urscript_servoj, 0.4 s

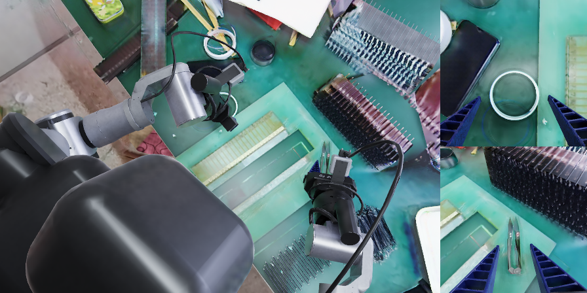R joints -16 -35 29 -96 -33 36 -91, 449 -136 34, 64 42 -64, 54 -84 0, 49. L joints -14 20 -18 -107 12 82 71, 388 175 30, 42 -6 -91, -16 -99 0, 103. Camera 124 -61 1057, 17 15 -97, 67 -74 0
servoj([-0.2737, -0.6114, 0.5126, -1.6750, -0.5841, 0.6267, -1.5855]) # right
rq_move(134) # right
servoj([-0.2431, 0.3487, -0.3149, -1.8734, 0.2173, 1.4335, 1.2456]) # left
rq_move(0) # left

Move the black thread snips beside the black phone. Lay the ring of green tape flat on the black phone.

servoj([-0.2732, -0.5663, 0.5197, -1.6096, -0.5499, 0.5867, -1.5893]) # right
rq_move(137) # right
servoj([-0.2317, 0.3453, -0.3249, -1.8406, 0.2078, 1.3872, 1.2482]) # left
